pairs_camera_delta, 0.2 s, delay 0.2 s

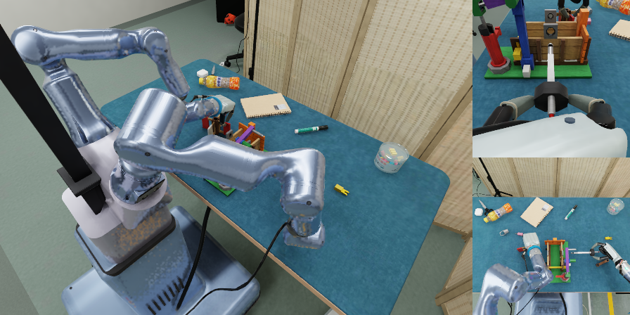R 176 43 885, -67 -14 73, 66 -55 51, 39, tips -6 67 134, -4 128 142, -12 86 85, -30 85 81, -49 91 78. L -43 -140 1099, 1 68 74, 41 -67 61, 16, tips -8 74 133, -6 116 140, 5 86 86, 23 87 81, 41 93 79. Camera 780, 0 -68 -73

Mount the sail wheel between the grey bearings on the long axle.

R: grip=-39 thumb thumb_x=+0 thumb_y=-1 thumb_z=+0 index index_x=+0 index_y=+0 index_z=+0 middle middle_x=+0 middle_y=+0 middle_z=+0 | L: position x=-1 y=+6 z=+7 rotation rx=+0.0 ry=-0.1 rz=+0.2 grip=+3 thumb thumb_x=+0 thumb_y=+0 thumb_z=+0 index index_x=+0 index_y=+0 index_z=+0 ring ring_x=+0 ring_y=+0 ring_z=+0
